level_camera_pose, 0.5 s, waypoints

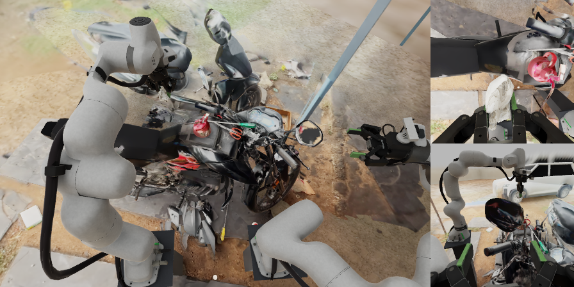R 458 662 402, -98 5 19, 19 0 98, 90. L -224 754 709, 3 100 4, 99 -3 -10, 32. Camera 1981, 0 86 51, 100 0 0
R614666351402505519519500598090 L444688427503600504599497490032

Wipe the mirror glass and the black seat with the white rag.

R614665351402505519519500598091 L430706429496599510598502517000
